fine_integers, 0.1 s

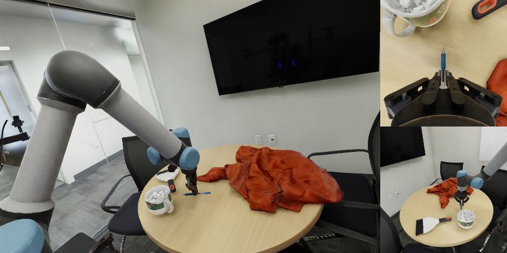R 573 -30 59, 0 0 -100, 94 34 0, 10. Camera -19 -514 561, 79 56 -25, 52 -82 -23
57335,-3015,5920,18033,25711,10,990

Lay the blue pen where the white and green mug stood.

58573,-459,3294,18075,25773,-27,20
